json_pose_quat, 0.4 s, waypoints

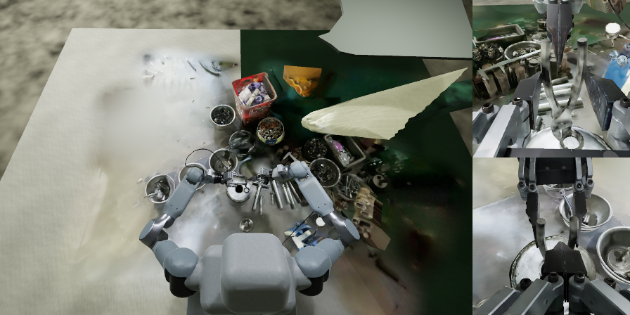R 456 -46 372, 1 85 -53, 100 -1 1, 0. L 453 -25 362, 0 -96 -27, -100 0 -1, 39. Camera 60 46 1557, 41 -1 -91, -1 -100 1
{"right": {"position": [0.456, -0.046, 0.372], "rotation": [0.339, -0.618, -0.618, -0.347], "gripper": 0.000}, "left": {"position": [0.453, -0.025, 0.362], "rotation": [0.427, 0.561, -0.566, 0.428], "gripper": 0.039}}

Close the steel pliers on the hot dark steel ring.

{"right": {"position": [0.453, -0.044, 0.366], "rotation": [0.336, -0.621, -0.616, -0.349]}, "left": {"position": [0.453, -0.025, 0.363], "rotation": [0.427, 0.561, -0.565, 0.428], "gripper": 0.000}}
